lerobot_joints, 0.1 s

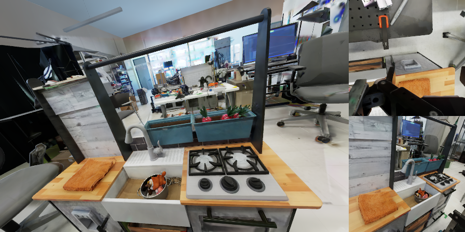R joints 12 -22 10 -149 20 126 11, 352 191 430, -9 20 -98, 4 98 20, 90. Camera 334 -305 403, 90 24 -37, 17 -96 -21
{"j1.pos": 12.1, "j2.pos": -22.2, "j3.pos": 9.8, "j4.pos": -149.4, "j5.pos": 19.5, "j6.pos": 125.7, "j7.pos": 11.0, "grip.pos": 100}

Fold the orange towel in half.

{"j1.pos": 11.7, "j2.pos": -18.3, "j3.pos": 10.5, "j4.pos": -146.6, "j5.pos": 18.3, "j6.pos": 127.2, "j7.pos": 12.1, "grip.pos": 100}
